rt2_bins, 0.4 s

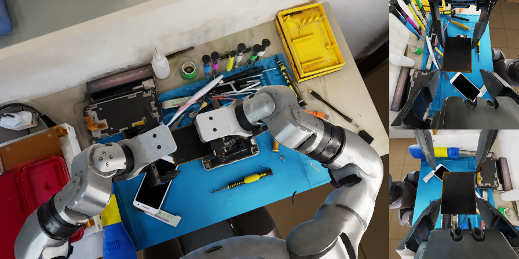R 234 -57 114, -1 66 -75, 100 0 0, 67. L 230 12 131, -1 -64 -77, -100 -2 3, 75. Camera 131 -5 867, 16 -6 -99, -32 -95 0

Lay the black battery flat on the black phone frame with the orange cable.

0 128 129 128 129 129 130 81 128 127 127 128 128 126 20
